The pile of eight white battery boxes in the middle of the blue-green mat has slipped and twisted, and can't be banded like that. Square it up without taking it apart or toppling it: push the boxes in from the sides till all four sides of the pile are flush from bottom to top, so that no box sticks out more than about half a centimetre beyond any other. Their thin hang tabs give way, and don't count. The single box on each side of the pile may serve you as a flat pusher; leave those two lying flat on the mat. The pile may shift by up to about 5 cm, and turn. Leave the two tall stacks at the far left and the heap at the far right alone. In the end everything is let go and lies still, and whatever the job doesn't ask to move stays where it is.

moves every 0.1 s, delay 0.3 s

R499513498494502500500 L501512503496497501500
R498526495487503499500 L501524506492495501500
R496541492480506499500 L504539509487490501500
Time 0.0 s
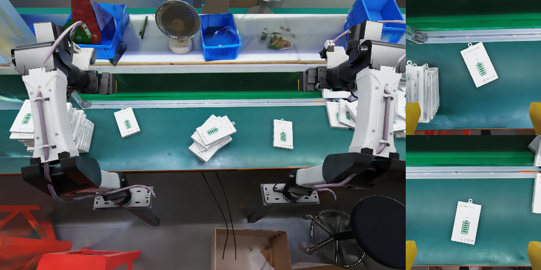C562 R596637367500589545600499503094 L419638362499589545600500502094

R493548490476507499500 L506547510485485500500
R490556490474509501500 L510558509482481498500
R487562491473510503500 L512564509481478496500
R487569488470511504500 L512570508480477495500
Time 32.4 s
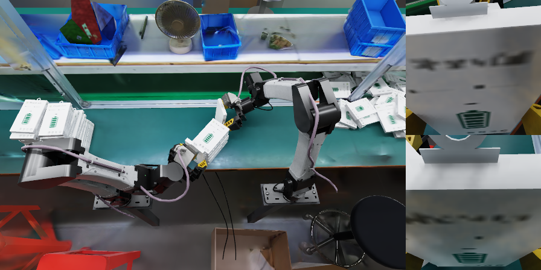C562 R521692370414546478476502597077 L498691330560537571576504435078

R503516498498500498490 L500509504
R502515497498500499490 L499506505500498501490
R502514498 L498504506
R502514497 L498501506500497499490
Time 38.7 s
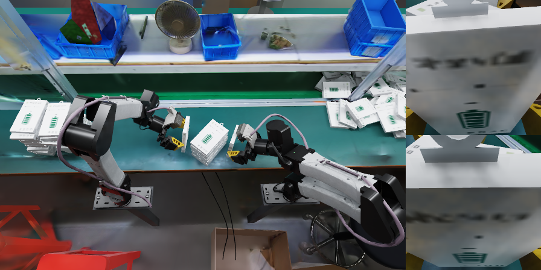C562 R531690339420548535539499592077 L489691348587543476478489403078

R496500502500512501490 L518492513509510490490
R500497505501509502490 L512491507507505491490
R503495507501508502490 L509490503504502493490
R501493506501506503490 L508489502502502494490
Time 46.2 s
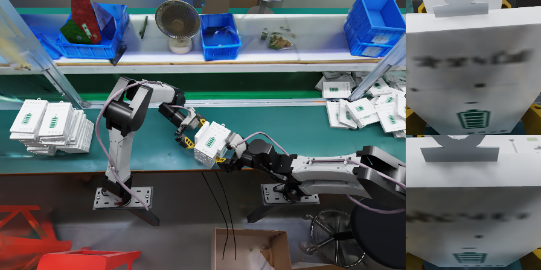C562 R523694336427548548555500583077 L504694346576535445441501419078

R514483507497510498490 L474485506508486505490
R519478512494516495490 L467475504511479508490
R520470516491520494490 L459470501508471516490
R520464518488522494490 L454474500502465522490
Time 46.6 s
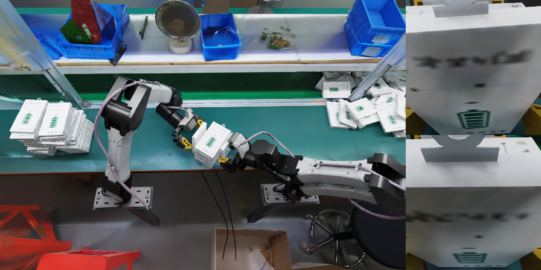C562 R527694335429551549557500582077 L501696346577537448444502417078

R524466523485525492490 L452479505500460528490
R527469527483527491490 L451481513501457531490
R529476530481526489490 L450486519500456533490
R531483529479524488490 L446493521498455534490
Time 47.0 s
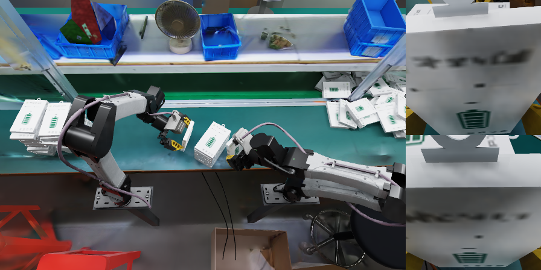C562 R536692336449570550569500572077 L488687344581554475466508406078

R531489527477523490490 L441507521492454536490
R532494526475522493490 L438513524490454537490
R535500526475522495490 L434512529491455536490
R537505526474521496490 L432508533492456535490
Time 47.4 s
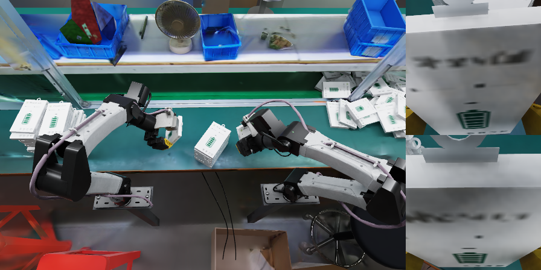C562 R550688344480590539588498548077 L474684345563578502501502400078

R540510524473520498490 L429510533490457534490
R542513523473519499490 L427511531488458534490
R542518521472518501490 L425514530486460532490
R542521520471517502490 L425516528485462531490
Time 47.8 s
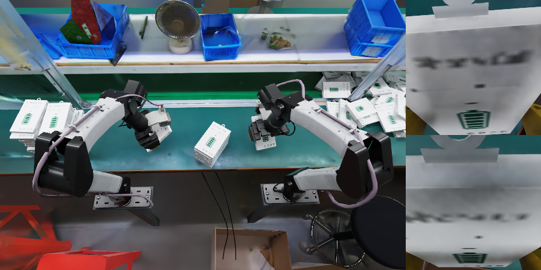C562 R566690351500600509598498520077 L456690348528596504541491409078

R536524517473514504490 L434518525484468528490
R530526515476511505490 L443518521484474525490
R518525508483507504490 L459519514489483519490
R510524503488504503490 L472519508493489515490
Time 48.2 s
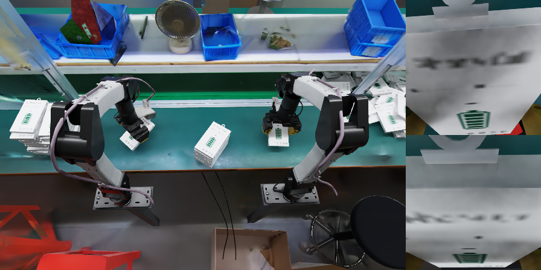C562 R582697355499596472600499495077 L435698353499598483574489434078

R503515502494501502490 L483512506498494510490
R502509504498500501490 L489506509502496506490
R502504506501499499490 L491501511504497504490
R502504506 L492501509504497503490
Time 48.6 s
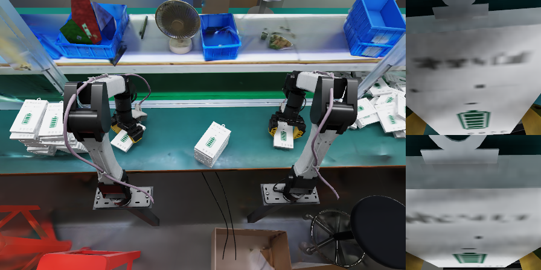C562 R589706356493588453599500485077 L426707353489592462585489448078

R502503505 L492501509504497503490
R502503504 L492501509504497503490
R502503504 L492501509503497503490
R502503504 L492501509503497503490
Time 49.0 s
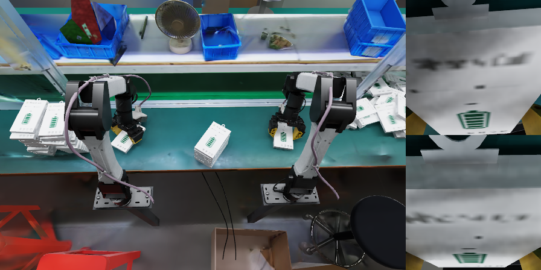C562 R589707356493588452599500485077 L426708353488591461585489449078

R501502503 L493500507502498503490
R501502503 L493500506502498503490
R501501503 L495499505502499502490
R501500502 L498498502
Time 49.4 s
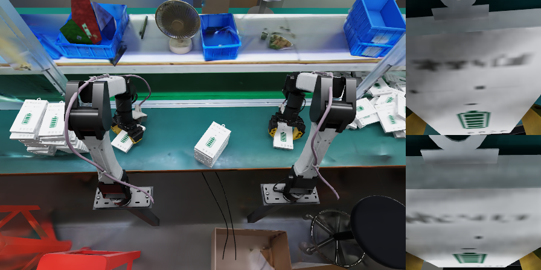C562 R589707356493588453599500485077 L425708354488592462586490449078

hold
L501498501
L501498501
hold
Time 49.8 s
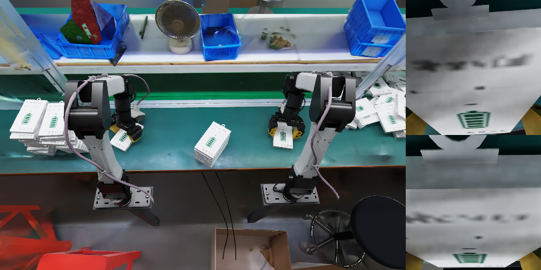C562 R589708357493588453599500485077 L423709355487592464587494451078

hold
hold
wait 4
R500497500500500500518 L501496500500500500517
R500494500500500500518 L501493500501500500517
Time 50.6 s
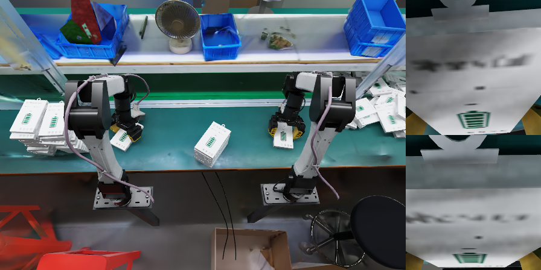C562 R590708357494588453599499485077 L423708355487592464587494451078

R500491504502500500513 L501490504503500499513
R500488507503500499500 L501487508504500499500
R500485506504500499500 L503483507505500497500
R499482502503500499500 L505482504504500496500
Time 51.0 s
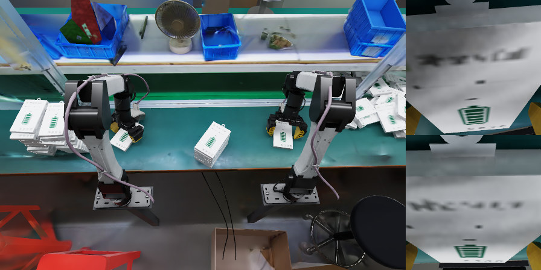C562 R590707358494588453599499485093 L423708356487592464587493451093

R498479492502501498500 L505481493502500495500
R498476487502501497500 L504482486500499495500
R498466483507501497500 L498472482505499495500
R497459478510501497500 L493464481509499495500
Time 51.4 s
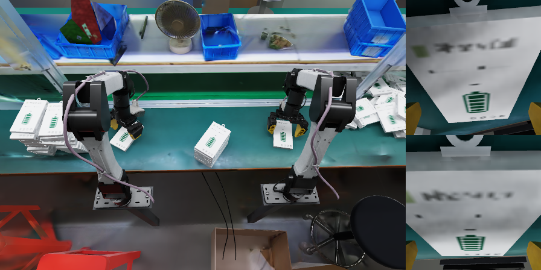C562 R590705359494588453599499485093 L424704357487593466586494450093

R496461478512501498500 L490464480510499496500
R495467480511501499500 L491471482508500496500
R495482484505501500500 L496488484503500497500
R496493487 L500499487499501497500
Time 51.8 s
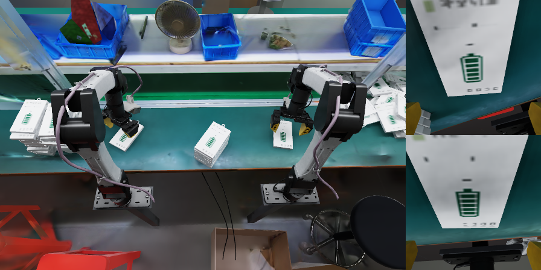C562 R590694355495592461599499485093 L422693354491596474587495450093

R496499490 L503504489497500497500
R496500490 L503505490497500497500
R496500490 L503505490497499498500
R496500490 L503505490497499498500
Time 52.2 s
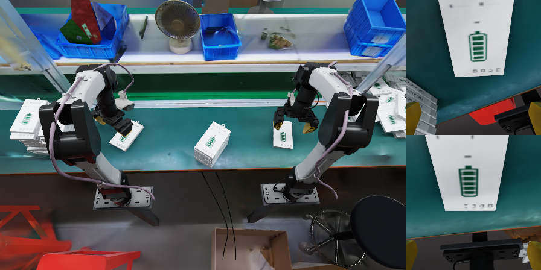C562 R590688354496595469599499485093 L420687352491598482586498450093

R496499493 L503503493
R497498496 L502501496
R498499498 L501500498
hold
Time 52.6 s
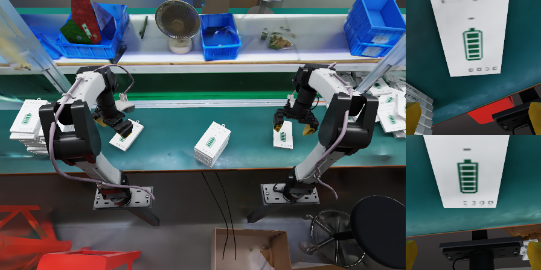C562 R590688352496595468599499485093 L420688351493598479586496450093

hold
hold
hold
hold
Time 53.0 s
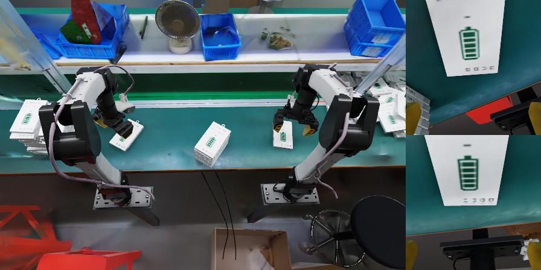C562 R589688351496595468599499485093 L420688350494598479586495450093

hold
hold
hold
hold
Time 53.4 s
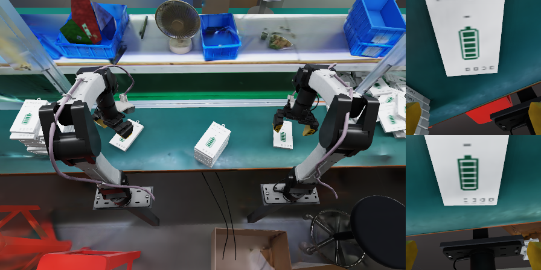C562 R589688351496595468599499485093 L420688350494598479586495450093

hold
hold
hold
hold
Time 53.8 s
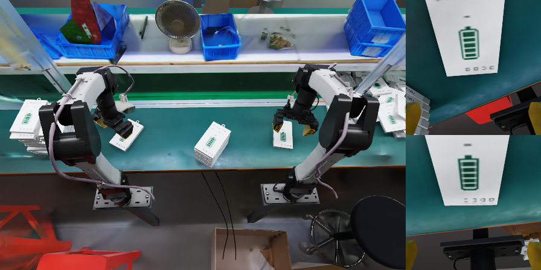C562 R589688351496595468599499485093 L421688350494598479586495450093

hold
hold
hold
hold
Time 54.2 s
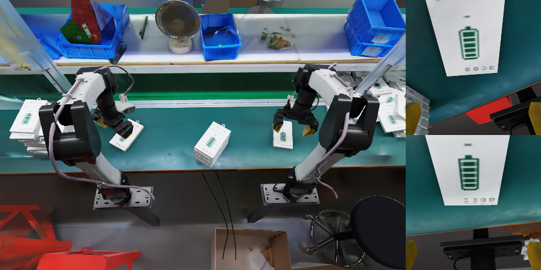C562 R589688351496595468599499485093 L421688350494598479586495450093

done
